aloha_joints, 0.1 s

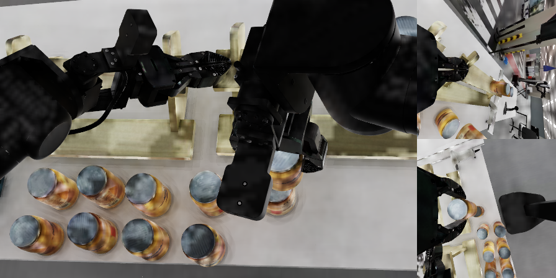R joints -83 -51 102 -110 20 -12 73, 376 -164 205, -1 -1 -100, 27 96 -1, 64. L joints -45 20 -58 -70 27 21 -26, 561 -64 151, 37 -75 -55, -90 -44 -1, 0. Camera 158 -192 853, 35 19 -92, 4 -98 -19
[-0.778, 0.349, -1.009, -1.218, 0.479, 0.366, -0.446, 0.00, -1.453, -0.891, 1.772, -1.914, 0.341, -0.213, 1.266, 0.67]

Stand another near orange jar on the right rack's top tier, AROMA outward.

[-0.770, 0.352, -1.018, -1.214, 0.475, 0.374, -0.443, 0.00, -1.443, -0.881, 1.743, -1.881, 0.292, -0.081, 1.275, 0.54]
